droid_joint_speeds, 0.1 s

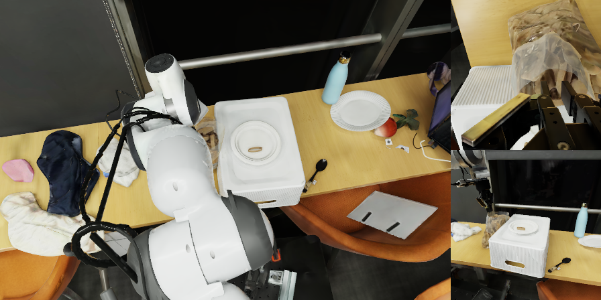R joints 32 26 -21 -100 0 123 100, 637 131 244, 2 -14 -99, 100 6 1, 19. Camera 82 55 1188, 46 -2 -89, -5 -100 0

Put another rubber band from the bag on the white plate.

[-0.02, -0.01, 0.03, -0.01, -0.03, 0.01, 0.02, 0.79]
